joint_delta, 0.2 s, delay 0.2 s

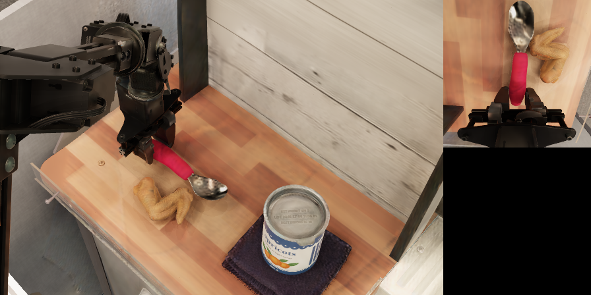R joints 34 35 4 0 54 -65, 305 214 28, -4 -3 -100, -99 -16 4, 22. Camera 56 -178 638, 40 44 -80, 74 -68 0

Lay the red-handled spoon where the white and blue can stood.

R492470487501518484478
